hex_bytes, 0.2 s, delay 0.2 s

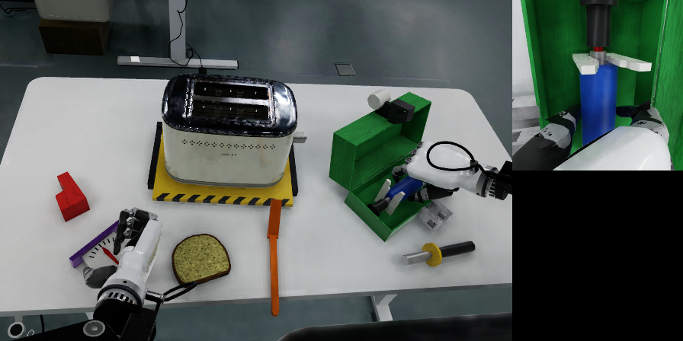R 388 660 521, -18 97 16, -60 -24 76, 34, tips 23 127 185, 26 179 204, 3 129 154, -17 138 147, -37 148 142. L -164 620 338, -68 51 52, 61 1 79, 82, tips -39 81 194, -42 193 201, -4 124 152, 14 136 145, 32 148 139. Camera 690, 9 77 63, 99 -12 0

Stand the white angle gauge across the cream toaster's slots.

7FE800806800800800FFF8008008008008008008008008008008008008008008008008008008008008001C5800800800800800800800800800800800800800800800
